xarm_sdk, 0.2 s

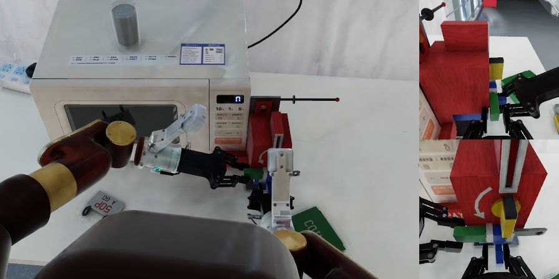R 543 -101 56, 86 7 -50, 7 -100 -1, 22. L 551 -48 98, 5 -95 -31, -100 -5 0, 24. Camera -46 -22 939, 63 5 -78, 8 -100 0
right.set_servo_cartesian([543.4, -100.8, 56.4, -179.2, -60.0, 3.6])
right.set_gripper_position(270)
left.set_servo_cartesian([551.1, -47.6, 97.9, -179.9, -72.2, -87.4])
left.set_gripper_position(295)

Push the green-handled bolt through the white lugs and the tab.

right.set_servo_cartesian([519.4, -104.6, 69.9, -179.6, -60.2, 3.8])
right.set_gripper_position(284)
left.set_servo_cartesian([549.7, -23.4, 109.3, -179.7, -72.0, -87.3])
left.set_gripper_position(300)
